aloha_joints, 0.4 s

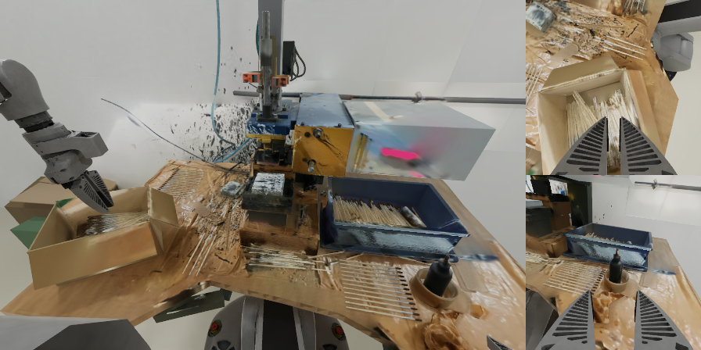R joints -173 13 44 -144 25 5 37, -66 -410 136, 87 2 -49, 8 -99 10, 73. L joints -56 74 154 -78 -27 4 -78, 213 493 200, 3 -19 -98, -98 -18 0, 19. Base. Camera -236 27 588, 85 3 -53, 3 -100 -1
[-0.985, 1.288, 2.685, -1.366, -0.478, 0.070, -1.364, 0.16, -3.013, 0.229, 0.768, -2.515, 0.441, 0.080, 0.638, 0.61, 0.000, 0.000, 0.000]

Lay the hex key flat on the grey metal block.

[-0.985, 1.288, 2.685, -1.366, -0.478, 0.070, -1.364, 0.17, -3.013, 0.229, 0.768, -2.515, 0.441, 0.080, 0.638, 0.62, 0.004, 0.005, -0.041]
